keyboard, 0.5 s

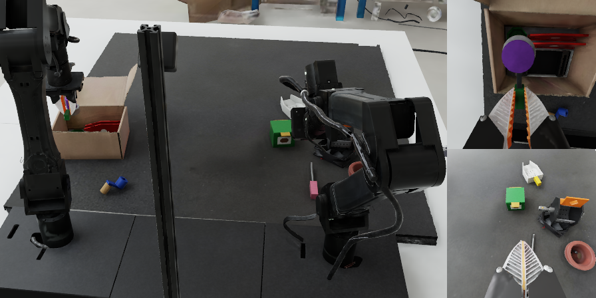R 191 660 985, -4 71 71, 100 0 6, 0. L -384 679 1102, -1 99 11, 100 0 6, 12. Camera 813, 0 59 81, 100 0 0

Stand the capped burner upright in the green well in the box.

L> a9 f35 w14 i1 q2 x12
